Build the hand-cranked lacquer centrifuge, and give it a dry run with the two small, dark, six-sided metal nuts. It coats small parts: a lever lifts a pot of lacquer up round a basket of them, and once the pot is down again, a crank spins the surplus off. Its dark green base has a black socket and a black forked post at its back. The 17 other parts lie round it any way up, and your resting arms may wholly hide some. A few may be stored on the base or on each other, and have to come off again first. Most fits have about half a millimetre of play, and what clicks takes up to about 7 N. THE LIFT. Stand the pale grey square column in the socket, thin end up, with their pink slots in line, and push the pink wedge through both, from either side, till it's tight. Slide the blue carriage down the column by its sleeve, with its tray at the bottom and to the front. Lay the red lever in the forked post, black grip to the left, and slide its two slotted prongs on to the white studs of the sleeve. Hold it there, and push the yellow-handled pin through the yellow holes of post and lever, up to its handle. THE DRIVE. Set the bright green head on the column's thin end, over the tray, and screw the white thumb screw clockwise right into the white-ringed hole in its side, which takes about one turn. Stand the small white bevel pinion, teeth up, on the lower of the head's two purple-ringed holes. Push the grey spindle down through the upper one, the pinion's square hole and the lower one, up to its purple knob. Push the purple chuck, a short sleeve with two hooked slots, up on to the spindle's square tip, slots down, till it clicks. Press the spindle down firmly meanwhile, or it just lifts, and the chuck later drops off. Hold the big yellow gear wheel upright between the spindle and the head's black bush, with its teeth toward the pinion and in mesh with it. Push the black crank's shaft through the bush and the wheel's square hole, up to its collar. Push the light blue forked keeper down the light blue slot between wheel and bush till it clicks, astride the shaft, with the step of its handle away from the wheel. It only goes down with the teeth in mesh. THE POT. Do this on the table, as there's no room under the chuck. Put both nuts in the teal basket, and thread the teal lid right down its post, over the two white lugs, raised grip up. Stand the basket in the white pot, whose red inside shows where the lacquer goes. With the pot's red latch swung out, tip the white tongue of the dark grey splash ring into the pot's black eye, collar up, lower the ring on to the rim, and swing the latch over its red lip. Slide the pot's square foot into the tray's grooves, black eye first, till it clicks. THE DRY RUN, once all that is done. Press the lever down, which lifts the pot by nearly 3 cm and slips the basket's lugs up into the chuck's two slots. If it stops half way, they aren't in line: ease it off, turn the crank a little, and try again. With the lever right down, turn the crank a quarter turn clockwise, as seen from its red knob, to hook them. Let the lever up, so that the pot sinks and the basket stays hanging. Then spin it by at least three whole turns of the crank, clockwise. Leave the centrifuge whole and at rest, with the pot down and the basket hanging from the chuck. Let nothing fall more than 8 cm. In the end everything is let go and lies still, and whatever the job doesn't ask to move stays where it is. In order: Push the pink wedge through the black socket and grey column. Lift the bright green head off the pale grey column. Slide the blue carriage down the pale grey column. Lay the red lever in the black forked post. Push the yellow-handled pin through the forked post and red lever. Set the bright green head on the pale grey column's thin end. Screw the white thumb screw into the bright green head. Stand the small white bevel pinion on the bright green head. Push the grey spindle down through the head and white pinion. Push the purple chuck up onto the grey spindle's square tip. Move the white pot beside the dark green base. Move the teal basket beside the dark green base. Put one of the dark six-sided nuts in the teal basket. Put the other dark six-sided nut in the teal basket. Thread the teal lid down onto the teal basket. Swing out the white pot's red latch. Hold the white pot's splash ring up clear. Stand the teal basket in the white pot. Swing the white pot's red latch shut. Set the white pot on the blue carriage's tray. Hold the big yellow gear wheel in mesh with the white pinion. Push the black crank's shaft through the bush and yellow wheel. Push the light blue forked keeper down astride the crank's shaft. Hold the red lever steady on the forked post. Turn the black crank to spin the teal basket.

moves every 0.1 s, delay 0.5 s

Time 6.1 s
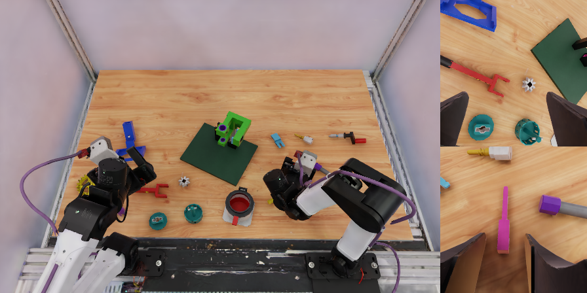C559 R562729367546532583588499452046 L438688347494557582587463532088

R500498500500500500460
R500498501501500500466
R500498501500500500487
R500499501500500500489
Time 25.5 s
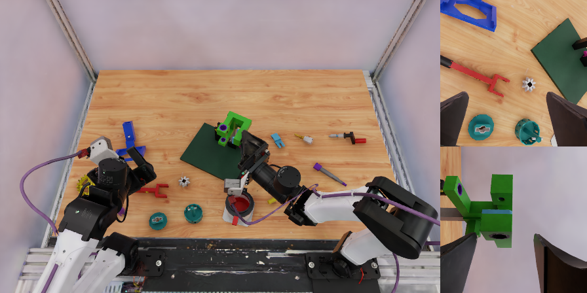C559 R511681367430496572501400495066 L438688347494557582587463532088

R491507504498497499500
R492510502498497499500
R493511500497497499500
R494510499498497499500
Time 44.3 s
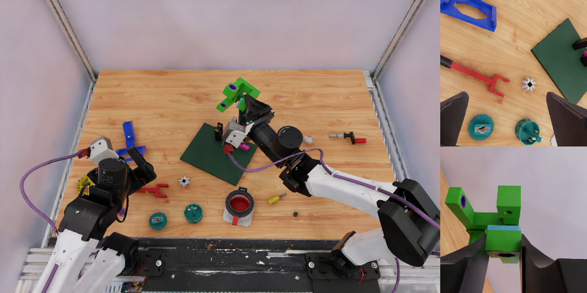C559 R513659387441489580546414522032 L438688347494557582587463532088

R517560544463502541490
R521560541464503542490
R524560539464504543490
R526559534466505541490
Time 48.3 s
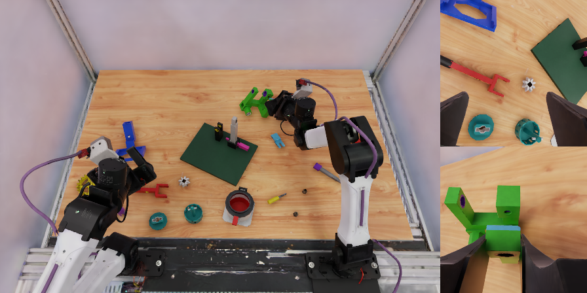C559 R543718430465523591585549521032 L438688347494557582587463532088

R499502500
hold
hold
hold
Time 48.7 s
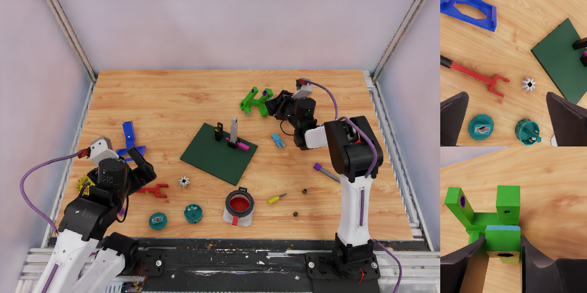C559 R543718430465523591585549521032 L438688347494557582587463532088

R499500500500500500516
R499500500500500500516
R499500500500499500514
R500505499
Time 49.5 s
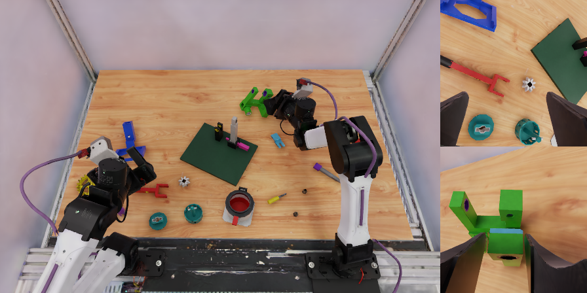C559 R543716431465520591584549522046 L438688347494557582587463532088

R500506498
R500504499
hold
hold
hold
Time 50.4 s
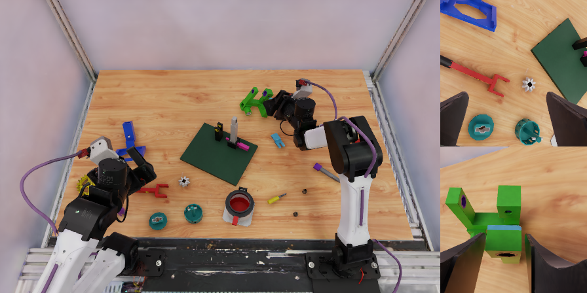C559 R543718430465523591585549520046 L438688347494557582587463532088

R517487469498496499500 L501487529496506507495
R518470461499493499500 L501483541496507509500
R517443455503486499500 L498486556494509511500
R515429450505481498500 L496490566493512512500
R510432438505476498500 L489499573493513511500
R506441428504473497500 L484506576493513511500
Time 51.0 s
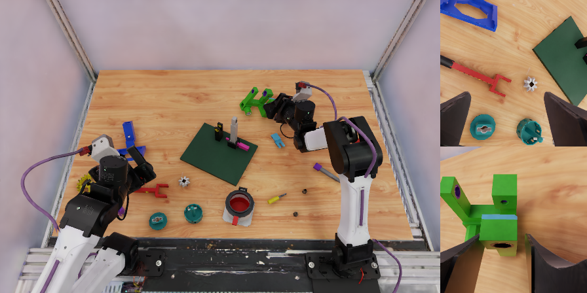C559 R544723425464528589585549519046 L438688349493561579589468533083

R502456422502473498500 L478514574494514509500
R500465421501473498500 L475517574495514508500
R498474426501476499500 L471523569496514506500
R497480430501478499500 L469530563496513506500
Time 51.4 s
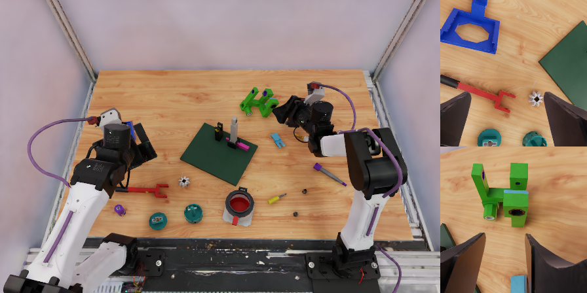C559 R550701410452524585582546533046 L435690369489571569594485531083

R496487439501481500500 L471533551497512504500
R496492447500484500500 L473532544498511503500
R498495459500487500500 L480529532500509502500
R499498468499490500500 L485528524502507501500
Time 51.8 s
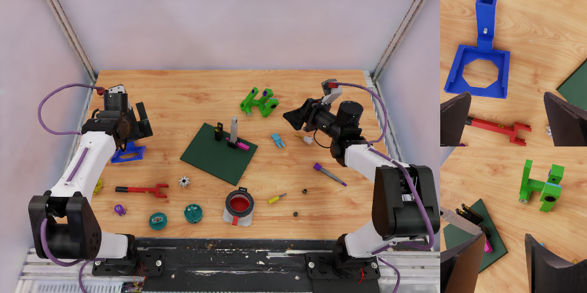C559 R552686390436520574574542553046 L426701390489579560597496524083

R500501478499493500500 L493521515503505500500
R499504484498496501500 L497517510503504500500
R499506489497497501500 L500512505502503499500
R500505491497498501500 L501508503
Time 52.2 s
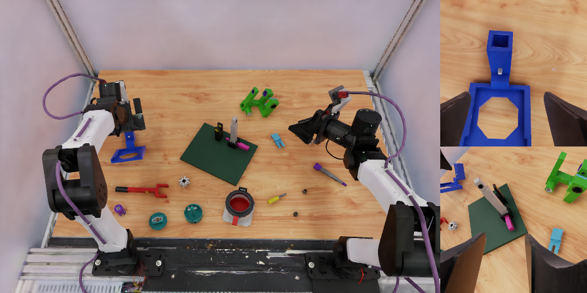C559 R551681378428518567567539563046 L418713400490583555598500518083

R500503493498498501500 L501505502
R500503493 L501503501
R501502494 L500504500
R501502496 L501504499
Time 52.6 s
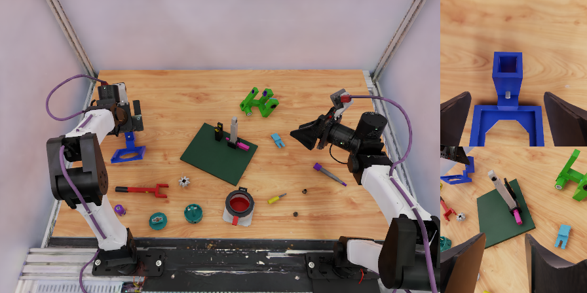C559 R551680374425517564565538566046 L416719403491582556599501515083

R501500498 L500504498
L500504498
L500502499
hold
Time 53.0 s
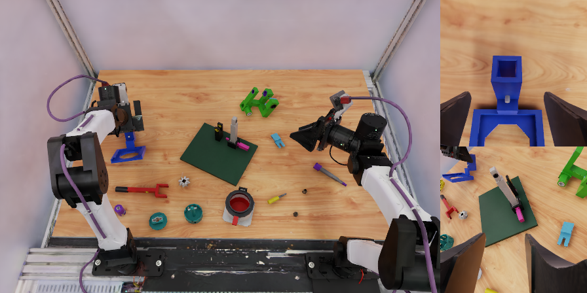C559 R551681373424518563564540566046 L416719404491581557599500514083

hold
hold
hold
L500504500501499501481
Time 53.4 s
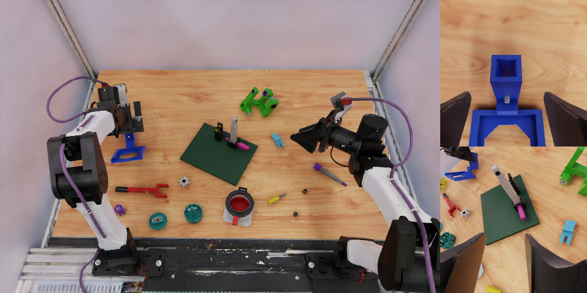C559 R551681372424518562563540566046 L416720403493582557599499514083

L501509501501499501481
L499514500501499501487
L497515501
L496510502
L497508503
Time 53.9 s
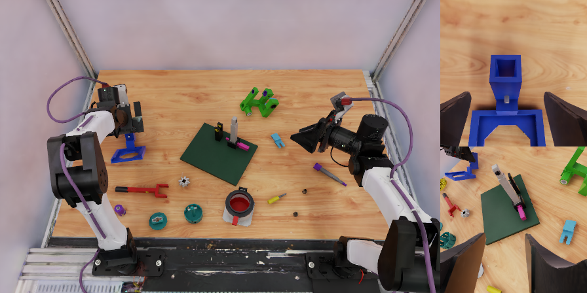C559 R551681372424518562563540566046 L416721403493582557599499513071

L497506503
L498508502
L498510501
L498510501
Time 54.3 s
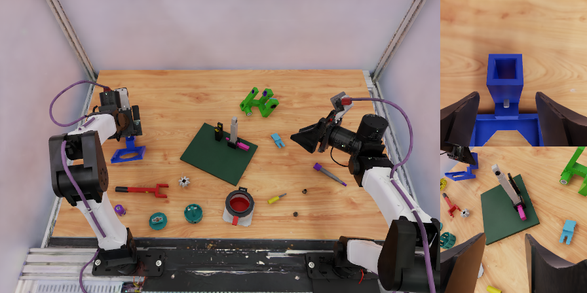C559 R551681372424518562563540566046 L416725403493582557599499513064

L498509501
L498506501
L498503501
L498501500
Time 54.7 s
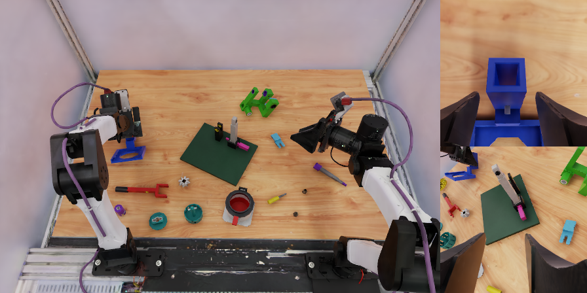C559 R551681372424518562563540566046 L416728403493582557599499514064

hold
L498501499
hold
hold
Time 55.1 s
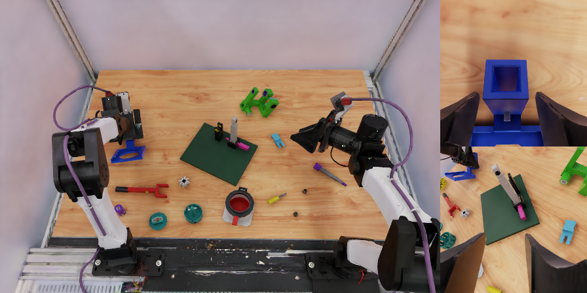C559 R551681372424518562563540566046 L416730404493581558599499514064

L499500500500499501460
L499500500500499501460
L499500500500499500464
L500500500500499500486
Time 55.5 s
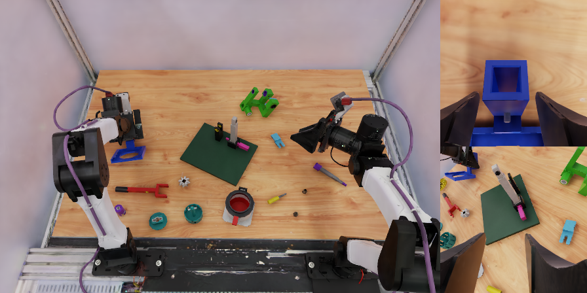C559 R551681372424518562563540566046 L416730404493581558599499514064

L500500500500499500487
L500500500500499500486
hold
hold
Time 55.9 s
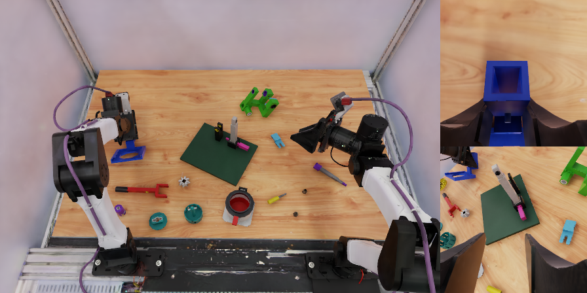C559 R551681372424518562563540566046 L415730404492581558599499514030

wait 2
L502490499
L503481498498501500490
L508466500500500500490
L512451502502500500490
L534441509509501499490
L555433517516504497490
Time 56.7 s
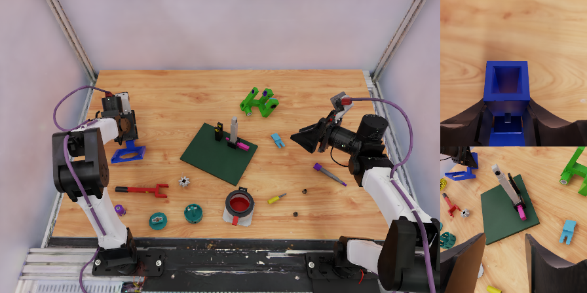C559 R551681372424518562563540566046 L415730404492581558599499515030

L573431520521507496490
L581434518522508494490
L580437517523510494490
L579438516525511495490
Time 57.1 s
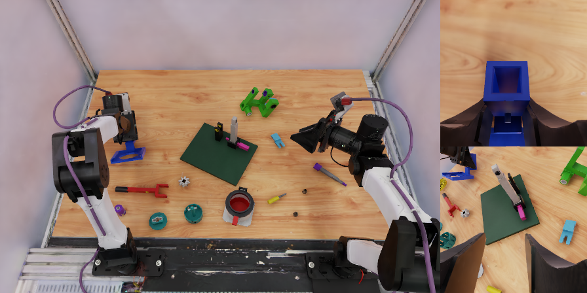C559 R551681372424518562563540566046 L417727401491584554599501516030

L578438515526513496490
L578436513527515496490
L579433510528517496490
L578429507529517495490
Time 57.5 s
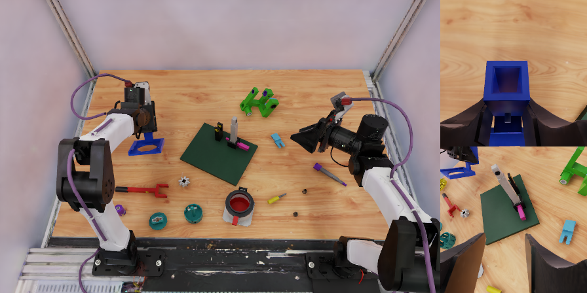C559 R551681372424518562563540566046 L442714404500576565600497504030

L578426502530518494490
L578423497530518494490
L574422492530517493490
L569422489529516492490
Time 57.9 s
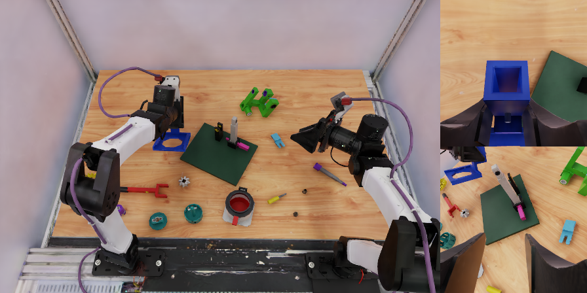C559 R551681372424518562563540566046 L469704405515563576599496484030

L561427487527514490490
L554432486525513489490
L536451491521509490490
L524469495517506490490
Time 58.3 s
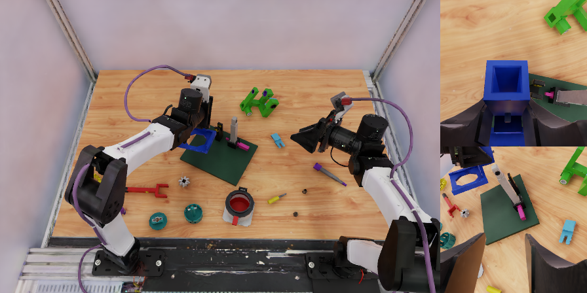C559 R551681372424518562563540566046 L493695400532549581593498465030

L524474495514507489490
L524479495511508490490
L524477494509509491490
L524476494507509492490
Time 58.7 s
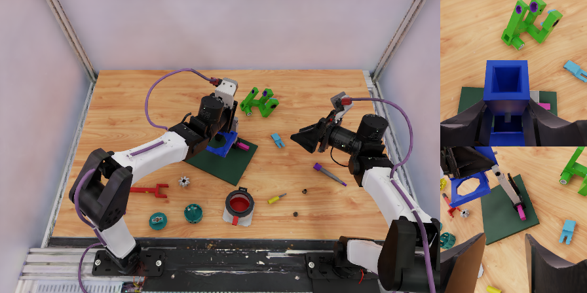C559 R551681372424518562563540566046 L504690397538540584590503458030

L524476494507509493490
L524476494506509493490
L524476494506509493490
L524476494506509493490
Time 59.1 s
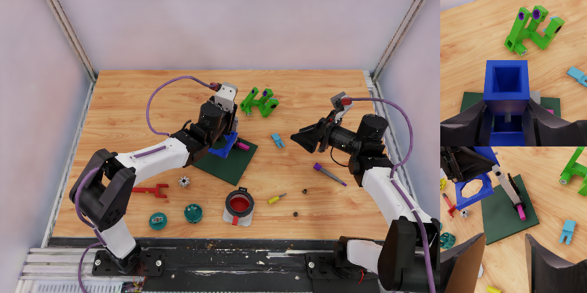C559 R551681372424518562563540566046 L504691397538534586591504459030

L524476494506509493490
L523477494506508492490
L522477495505508492490
L522477495505508491490
L516483496504506493490
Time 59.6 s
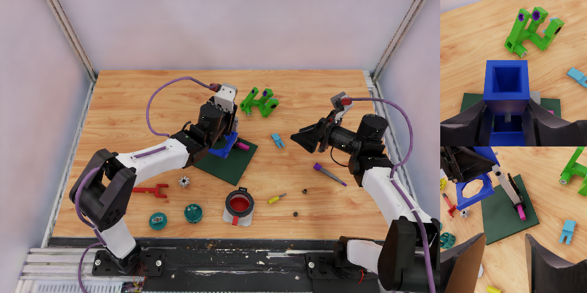C559 R551681372424518562563540566046 L504691397538533586591504458030

L512487498503504495490
L509490498502503496490
L505492500502502497490
L503494500501502497490
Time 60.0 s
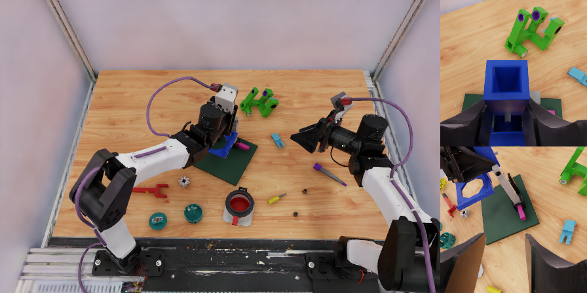C559 R551681372424518562563540566046 L504691397538533586591506458030

L501496501501501498490
L498497502
L496499503500500499490
L494500503500499500490
L493501504
L492501504
L493501504
L493502503
L493501504
L493501504
L493502504
L493501503
L494501502
L495501501
L495500502
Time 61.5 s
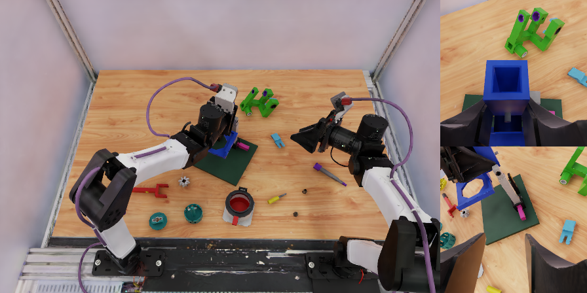C559 R551681372424518562563540566046 L504691397539533586590505458030

L496500502
L496499502
L496499502
L496499502
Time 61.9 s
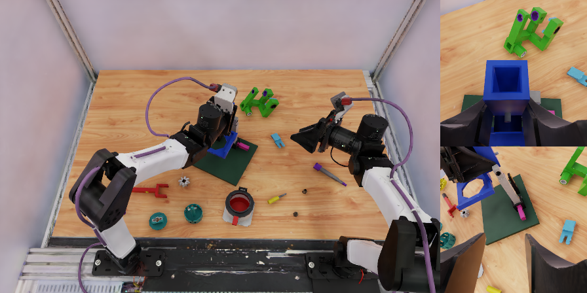C559 R551681372424518562563540566046 L504691397539533586590505457030

L496499502
L496499501
L497499501
L498499500
L498499500
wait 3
L501490497499500501490
L503481493499502502490
L505459490500504501490
L508435489504506498490
L520436493508507491490
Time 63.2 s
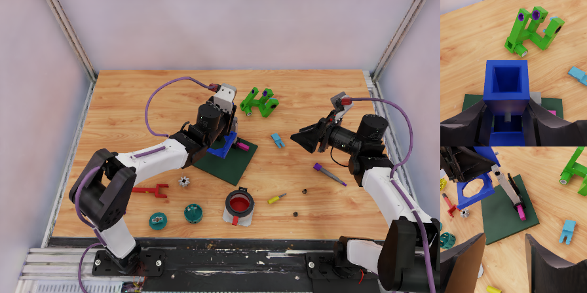C559 R551681372424518562563540566046 L503691398539533586590505457030

L532453494509508486490
L532493495505507490490
L528521497501507493490
L519530499500505496490
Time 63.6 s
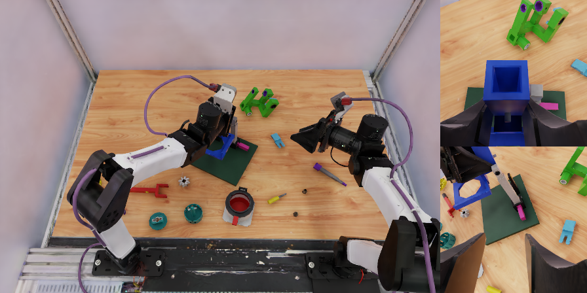C559 R551681372424518562563540566046 L502684396538535586590506457030

L514532499499504497490
L513517499500504497490
L513503500501503495490
L513496501502503495490
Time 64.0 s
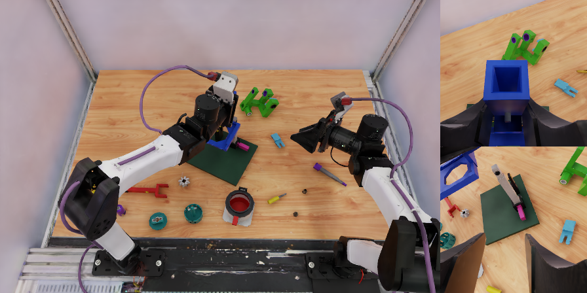C559 R551681372424518562563540566046 L507678395544526586589503454030

L513497500501503495490
L512499500501503496490
L512500500501503496490
L511500499501503497490
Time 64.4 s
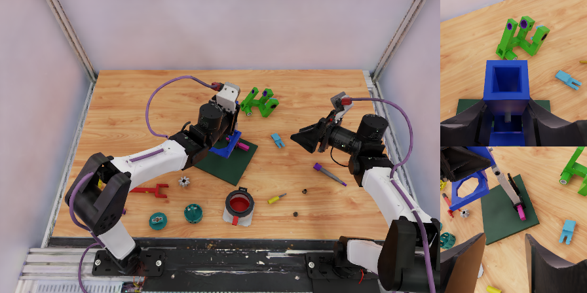C559 R551681372424518562563540566046 L507685395543529585589503454030

L509501499500503498490
L506500498
L503499499
hold
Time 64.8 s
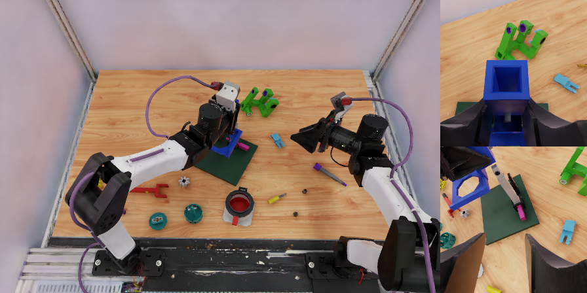C559 R551681372424518562563540566046 L508685395545527585589501453030

hold
hold
hold
L498502502
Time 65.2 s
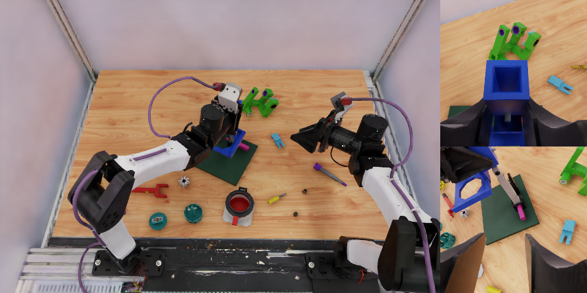C559 R551681372424518562563540566046 L510685395547526584587500451030

L497505502
L497506503
L497510502
L497513501
L496514500
L496513500
L496509500
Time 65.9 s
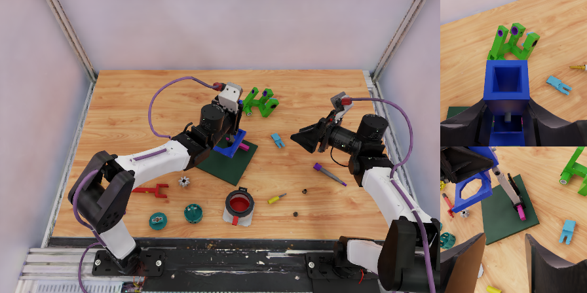C559 R551681372424518562563540566046 L511685395548525584587499451030

L496507500
L495506500
L495507500
L495506500
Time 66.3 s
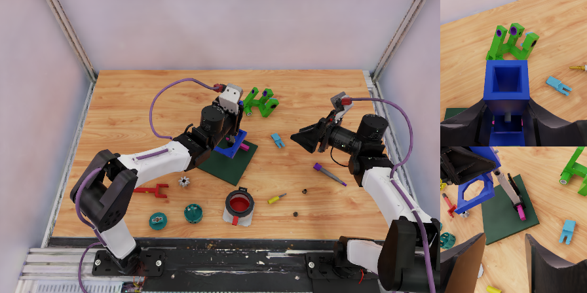C559 R551681372424518562563540566046 L511687395548525584587499451030

L496505500
L497502501
L498500501
hold
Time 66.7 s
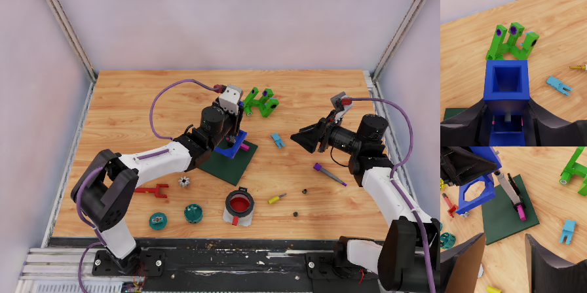C559 R551681372424518562563540566046 L511688395548525584587499451030

hold
hold
hold
L499504500
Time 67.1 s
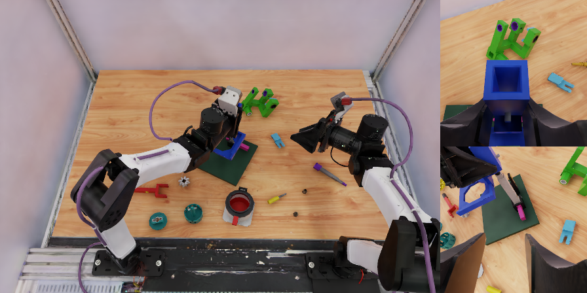C559 R551681372424518562563540566046 L510689395548526584587499451030

L499507500
L499510500
L500509501
L501509501
L501508501
L500509501
L501509501
L501507501
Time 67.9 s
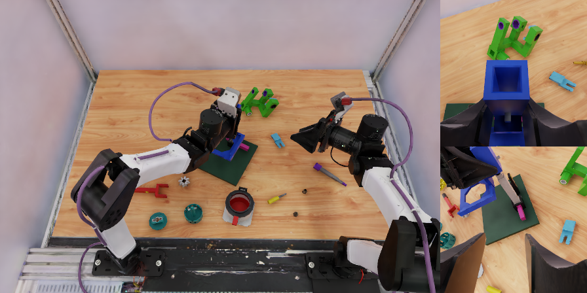C559 R551681372424518562563540566046 L510691395547527584587500451030

L501504501
hold
hold
hold
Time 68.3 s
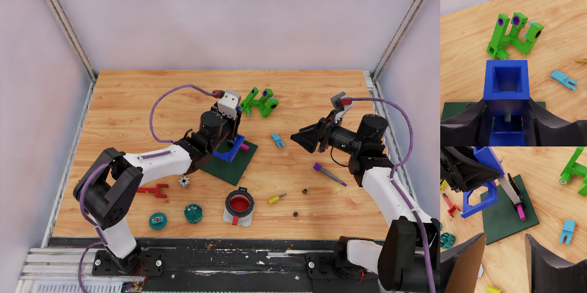C559 R551681372424518562563540566046 L509693395547527584587499451030

hold
hold
hold
hold
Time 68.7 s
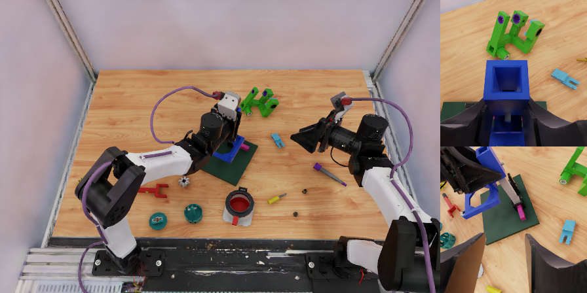C559 R551681372424518562563540566046 L510694395547526584587499451030

hold
hold
hold
L501500499
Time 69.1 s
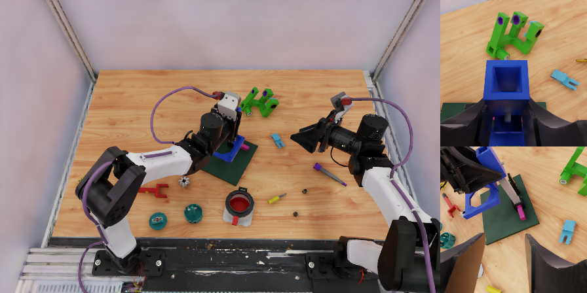C559 R551681372424518562563540566046 L510694395547526584587499451030

L502501498
L502503498
L502506499
L502505499
L502503499
L502500499
L502498499
L502498499
L502499499
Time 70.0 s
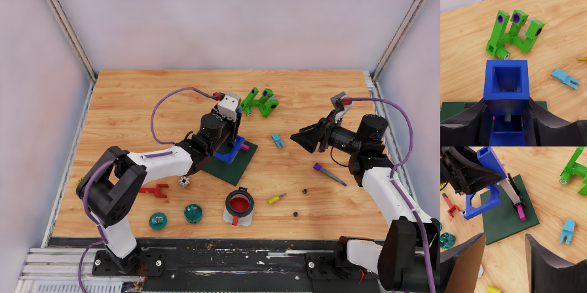C559 R551681372424518562563540566046 L510696395547527584587500451030

hold
hold
L499507499499500501490
L499515497498500502490
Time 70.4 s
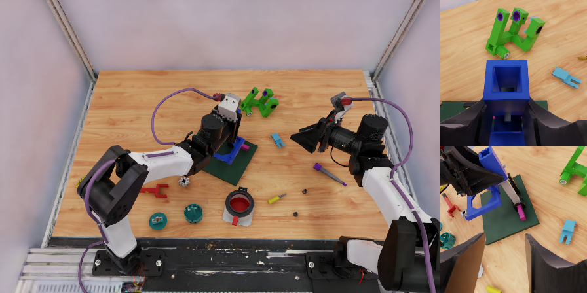C559 R551681372424518562563540566046 L510696395547526584587500451030

L499522497498500502490
L499527497497500502490
L500527498
L500526498
L500528498
L499529497
L499529497
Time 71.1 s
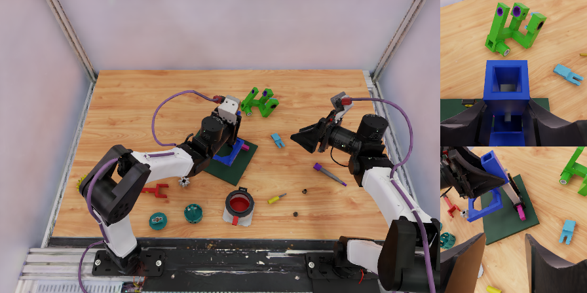C559 R551681372424518562563540566046 L510701395547528584587500451030

L499528497
L499529497
L499529497
L499529497
